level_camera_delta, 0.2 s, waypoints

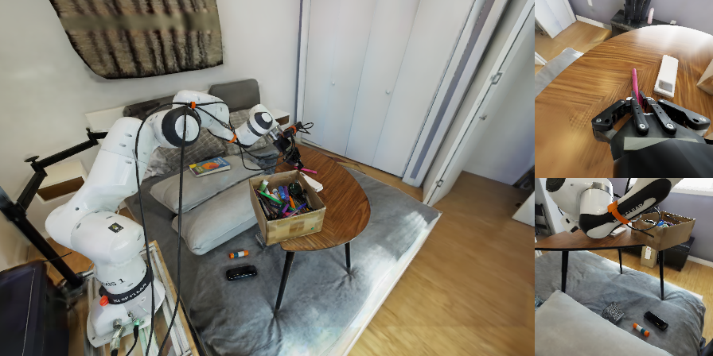R 158 557 882, 62 69 -36, -47 -4 -88, 9. Camera 575, 0 58 82, 100 0 0

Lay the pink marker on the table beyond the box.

R507501503504500496491
